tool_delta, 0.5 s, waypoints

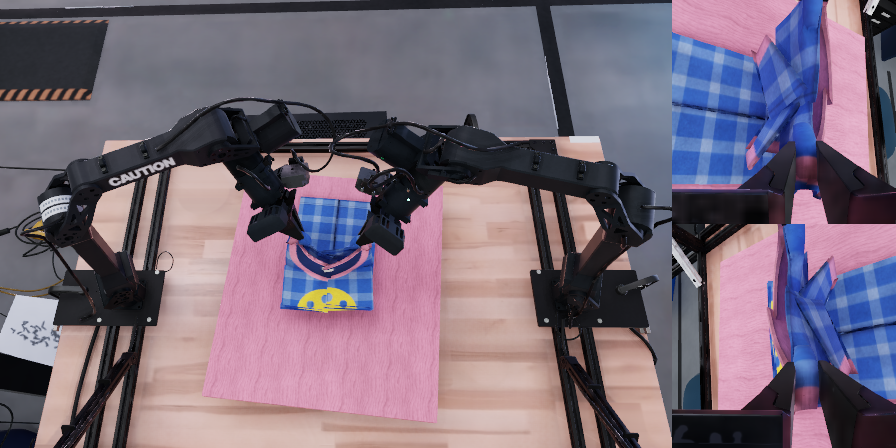R 26 785 322, -60 72 -35, 16 53 83, 12. L -88 786 335, 50 72 -48, -3 -54 -84, 11. Camera 1043, -2 91 41, 100 3 0

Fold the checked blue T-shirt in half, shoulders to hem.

R506529494509499505488 L506471493491499495489
